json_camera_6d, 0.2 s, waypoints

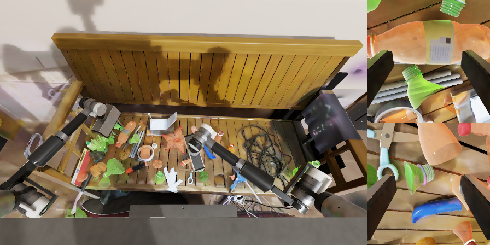R 48 174 882, 3 33 94, -29 -90 32, 48. L -364 39 971, 10 40 91, 35 -87 34, 50. Base. Head 0 57. Camera 942, 0 -54 -84
{"right": {"position": [0.048, 0.174, 0.882], "rotation": [-0.956, 0.288, -0.065, -0.293, -0.900, 0.322], "gripper": 0.048}, "left": {"position": [-0.364, 0.039, 0.971], "rotation": [-0.933, -0.280, 0.225, 0.345, -0.873, 0.343], "gripper": 0.050}, "base": [0.000, 0.000, 0.000], "head": [0.000, 0.998]}

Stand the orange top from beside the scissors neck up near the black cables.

{"right": {"position": [0.021, 0.180, 0.883], "rotation": [-0.843, 0.526, -0.109, -0.522, -0.754, 0.398], "gripper": 0.047}, "left": {"position": [-0.394, 0.008, 0.988], "rotation": [-0.890, -0.442, 0.112, 0.452, -0.821, 0.348], "gripper": 0.050}, "base": [0.000, 0.000, 0.000], "head": [0.000, 0.997]}
